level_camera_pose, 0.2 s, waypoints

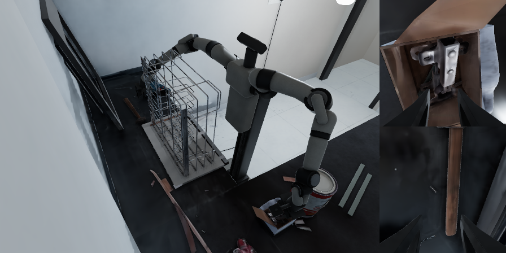R -340 905 1231, -31 95 -8, -80 -30 -52, 41. L 406 938 424, -18 98 10, -31 -15 94, 31. Camera 1033, 0 70 72, 100 0 0
R415726558469595492420470448041 L602734356482598510469485594031

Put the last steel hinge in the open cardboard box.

R415726558469595492420470448042 L601735356482598510470485594031
